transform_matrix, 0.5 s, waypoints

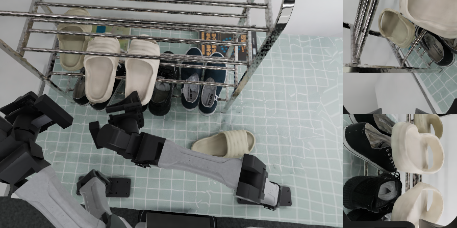R 273 171 234, 85 32 -41, 43 0 90, 60. L 213 462 313, 84 19 -51, -38 -45 -80, 54. Camera 23 48 915, 30 1 -96, 5 -100 0
right matrix: -0.293 0.430 0.854 0.273 0.946 0.005 0.323 0.171 0.135 0.903 -0.408 0.234; gripper: 0.060
left matrix: 0.386 -0.383 0.839 0.213 -0.870 -0.455 0.193 0.462 0.308 -0.804 -0.509 0.313; gripper: 0.054

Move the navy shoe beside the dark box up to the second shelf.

right matrix: -0.291 0.440 0.850 0.241 0.947 0.008 0.321 0.161 0.134 0.898 -0.419 0.253
left matrix: 0.385 -0.383 0.840 0.213 -0.870 -0.454 0.192 0.462 0.307 -0.805 -0.508 0.313
